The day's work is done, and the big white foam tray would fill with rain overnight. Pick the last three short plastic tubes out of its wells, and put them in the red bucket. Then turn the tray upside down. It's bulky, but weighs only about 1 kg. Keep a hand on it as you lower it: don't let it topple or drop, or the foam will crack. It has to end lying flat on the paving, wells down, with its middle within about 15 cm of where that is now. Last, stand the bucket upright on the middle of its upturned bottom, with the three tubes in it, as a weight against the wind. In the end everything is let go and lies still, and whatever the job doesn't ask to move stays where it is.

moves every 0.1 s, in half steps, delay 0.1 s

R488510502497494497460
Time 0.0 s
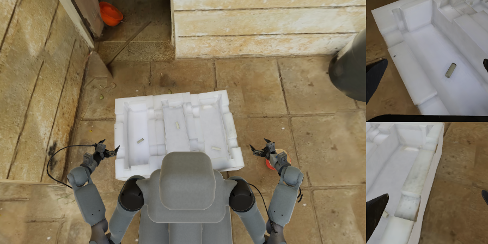C570 R614805330468557576592497540102e598765192 L387805327528559576593504463102e411769191

R476520501494486493460
R449542503488472487460
R430560502481462482473
R409576502477452478485
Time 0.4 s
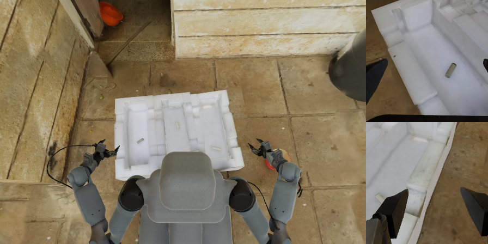C570 R605813330462566565583493556053e607761198 L387805327528559576593504463102e411769191

R397586504474446473493
R390588506474442473500
R392588506473442472500e611446648
R403592506474446473500e595450672
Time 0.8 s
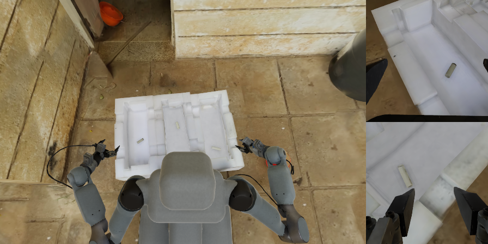C570 R582833332458586530548493588046e626754221 L387805327528559576593504463102e411769191

R412594504476448473500
R433598501480460479500
R444598506485468483500
R459596505490484492500
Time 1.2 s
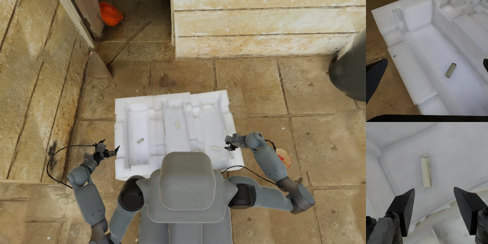C570 R570850333466593509523499597046e632756243 L387805327528559576593504463102e411769191

R474592507496494499500
R488586504
R491576501
R495552502
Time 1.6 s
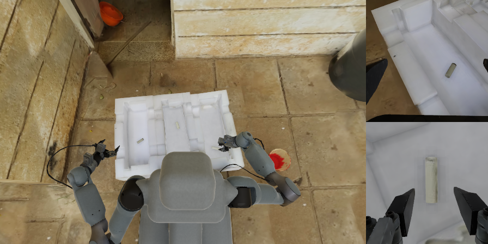C570 R565867334466594507520500598046e626767249 L387805327528559576593504463102e411769191

R497534501e480526501
R501516503e487516499
R500506500
hold
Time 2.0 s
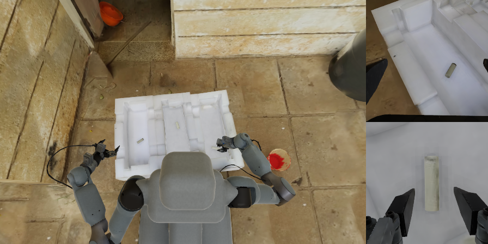C570 R564871334466594507520500598046e623771249 L387805327528559576593504463102e411769191

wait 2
R502504501
R500508500
R497512501498502499500
R497510501
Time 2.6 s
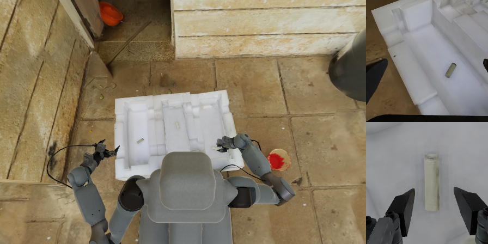C570 R564873334466594507521501598046e622772250 L387805327528559576593504463102e411769191

R498510499
R500512500
R498512499
R497508501
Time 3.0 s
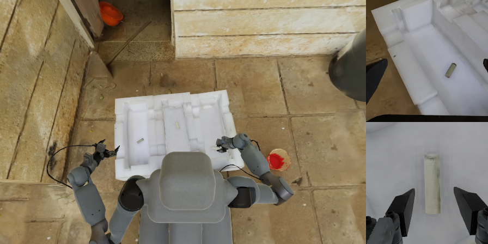C570 R564875334466594506521501598046e621773250 L387805327528559576593504463102e411769191

R497510501500502500500
R497512501
R498514499
R499510497
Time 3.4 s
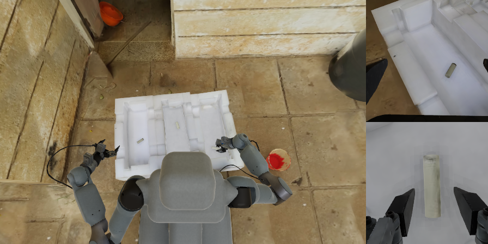C570 R563877334466594507522501597046e620774250 L387805327528559576593504463102e411769191

R498508499e490510494
R497510501e488512493
R496514499500502500500
R501510498
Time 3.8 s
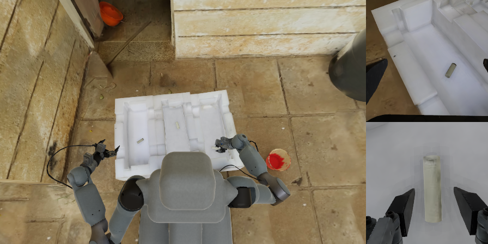C570 R563879334466594507522501597046e618776249 L387805327528559576593504463102e411769191

R501508498
R500508500
R498508499
R498508499
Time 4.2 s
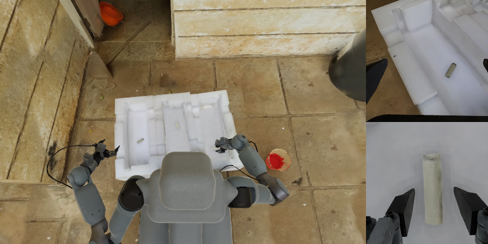C570 R563880334467594507523501597046e618776249 L387805327528559576593504463102e411769191

R497510501
R496512499
R500500500
R500500500
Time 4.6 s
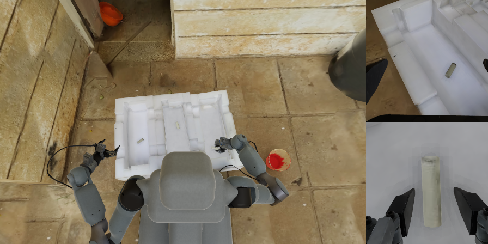C570 R562880335466594508523500597046e617777250 L387805327528559576593504463102e411769191

hold
hold
hold
R501502498500500500460 L503508503497502501460
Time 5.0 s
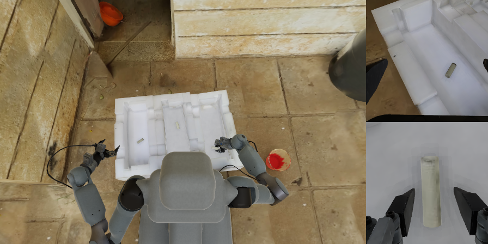C570 R562880335467594507523501597046e617777250 L387805327528559576593504463102e410768192

R501502498500500500460 L508514507495506502460
R499502497500500500465 L516528515489512506460
R499502497500500500482 L520540519484516507474
R503486497500500500482 L527552524479520509486
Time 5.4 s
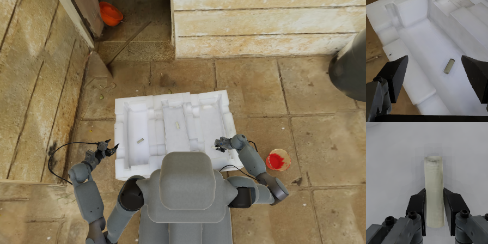C570 R562880335467594508523500597019e618776250 L390810329532565569589504455052e403766196

R505474498500500500482 L530560527477522510494
R509442499 L534562529477524510500e409462565
R512418498 L532564528475524509500e409456576
R515394500 L533564526474524511500
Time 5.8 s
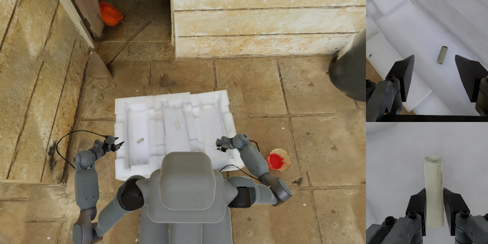C570 R565867333467594507524501597019e623770247 L398824335537580548579501439047e385759211

R516382498e533454481 L530564527474524511500
R527380498502508501490e533452470 L532564528474524511500
R536382495502518501490 L530562527476524512500
R565406487501530498490 L530560527477524510500
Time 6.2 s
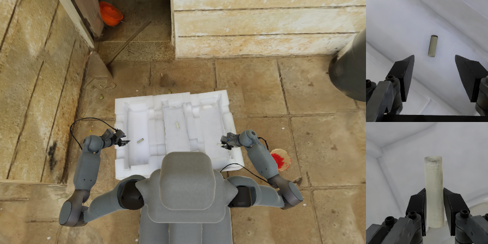C570 R573845332467594510533502594019e629760240 L405837341537589527567495426047e373753231

R584428484499542497490 L528560526479522509500e474484614
R612464478497552497490 L522556522484516509500e494508586
R628484476499558497490 L517554516487510506500
R641502470497564497490 L516552513493504501500
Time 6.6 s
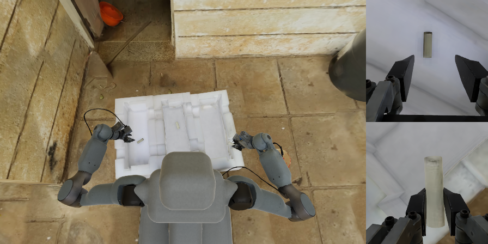C570 R593837328472594521566503575019e634744229 L410848345534593513559490420047e371754246

R658512466492564493490e529364471 L510552508
R660520461492564493490e506414468 L507552503
R653516467493562495490 L507552503
R649514467495560496490 L507552503
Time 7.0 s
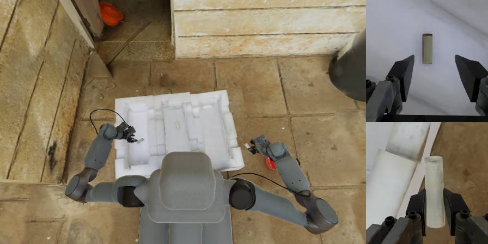C570 R619839322483595526590504543019e637726224 L411857345534593513559489420047e374760250

R650514470495562496490 L507552503
R649514467495562496490e501464496 L507546503
R650512470495562496490 L506542502
R648512469495562496490 L503530503
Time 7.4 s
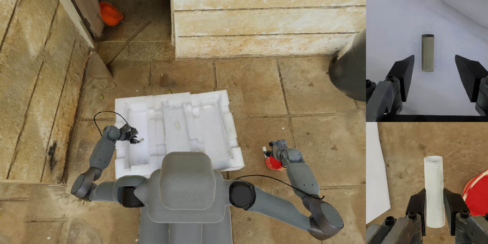C570 R648842316497596527600504499019e637720222 L413866346534593513559489420047e377765251

R648512469495562496490e507486520 L502520501
R634510472495554496490e510486528 L499508502
R620506475496546494490
R585504482497532497490
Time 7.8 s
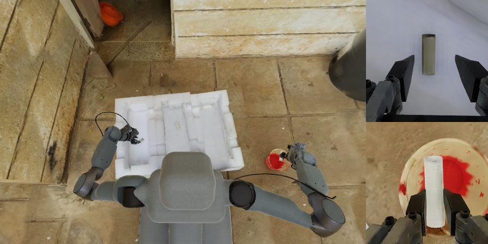C570 R674844311509597524591502459019e638718225 L413869346534593512559489420047e378767252

R556504488498520499490e508484529
R526502495498510499490e506482522
R513500494
hold
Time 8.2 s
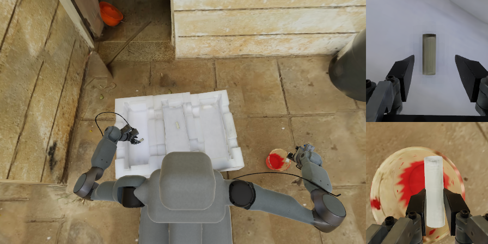C570 R681845309511597521587500451019e639717229 L413869346534593513559489420047e379767252

hold
hold
R492510503 L501506503
R483522506 L502510505
R471548503 L504518506
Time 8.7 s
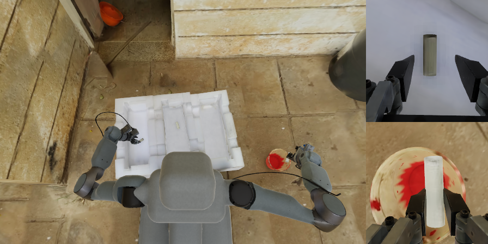C570 R679848311512597522587501451019e640716234 L413870347534593513559489420047e379768253

R464568505 L503522508
R468588500e513488596 L504524506500502500500
R477602493 L504522506
R491610484 L505522504
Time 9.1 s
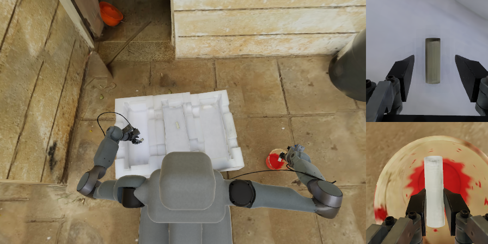C570 R672863314511597524587503450019e641717249 L414874348534593513558489419047e381770255

R504610480 L506520502
R513598479495498496490 L504518501
R512588481495498496490e460564622 L506518502
R510566485e451556618 L504514501
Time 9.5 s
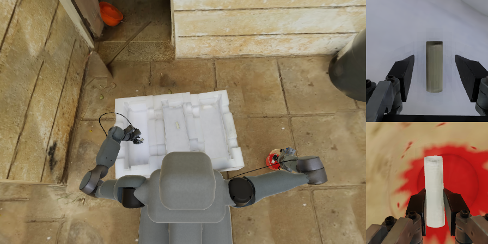C570 R671885313511597523586502450019e635725281 L416878349534593512558489419047e383772256

R512546487497496497490 L504510500
R514520486495496496490 L500504500
R517504485493492495490
R514496493
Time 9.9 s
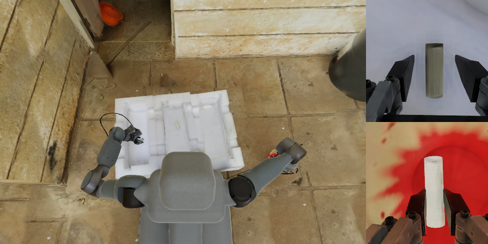C570 R672889311512597521587500451019e627732297 L416879349534593512558489420047e384773256

hold
hold
hold
R500500500500500500528 L500500500500500500460
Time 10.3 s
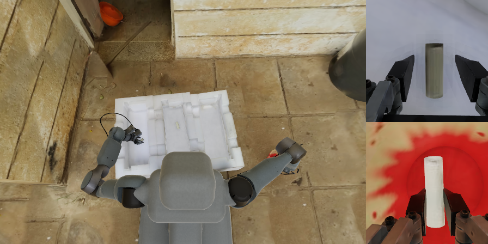C570 R672888311512597521587500451019e627732297 L416879349534593512558489420047e384773256

R500500500500500500528 L500500500500500500460
R500500500500500500523 L500500500500500500466
R500500500500500500507 L500500500500500500482
L500500500500500500482
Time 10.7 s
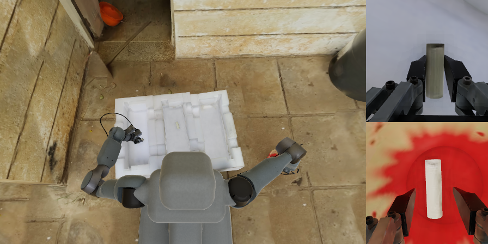C570 R672888311512597521587500451045e627731297 L416879349534593512558489420019e384773256

L500500500500500500482
hold
R500488500
R499476497
R497450492e533436461 L496486499
R494432489e543414440 L494472498
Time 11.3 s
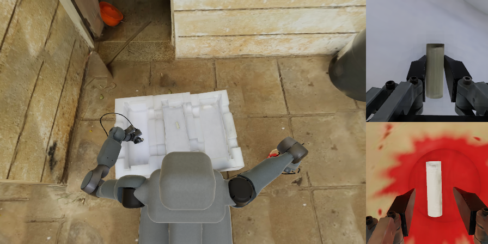C570 R673883310512597521588499452045e629724294 L416879348534593512558489420019e383772256

R489412496 L490442498
R481400499 L491420496
R485394490 L486396497
R484394487e496394466 L488382493
